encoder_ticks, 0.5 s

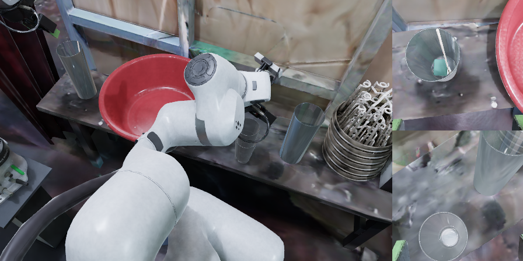R joints -9 -61 29 -171 2 144 40, 370 -365 314, 54 -29 -79, -45 -90 2, 86. L joints -2 -62 -11 -160 -7 126 -4, 346 324 386, 47 -2 -88, -1 -100 1, 86. Camera -213 -433 982, 54 24 -81, 40 -92 0
1951,1353,2383,101,2073,3685,2505,86,2022,1338,1928,225,1966,3482,2000,86

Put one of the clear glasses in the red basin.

1829,1419,2720,120,2114,3735,2856,86,2022,1338,1928,225,1966,3482,2000,86
